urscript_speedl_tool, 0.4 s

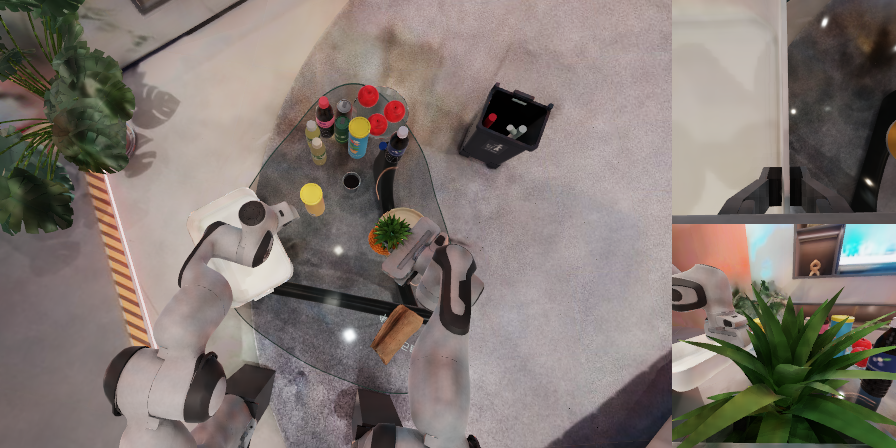R 151 1040 135, -70 38 60, 65 1 76, 45. L -233 1173 175, 0 100 0, 88 0 47, 5. Camera 1234, -2 99 16, 100 2 0

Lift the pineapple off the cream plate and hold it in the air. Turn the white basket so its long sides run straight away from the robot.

speedl(in_tool([0.031, -0.113, 0.036, 0.00, 0.00, 0.00]), a=5) # right
rq_move(255) # right
speedl(in_tool([-0.096, -0.005, 0.001, 0.00, 0.01, 0.67]), a=5) # left
rq_move(255) # left
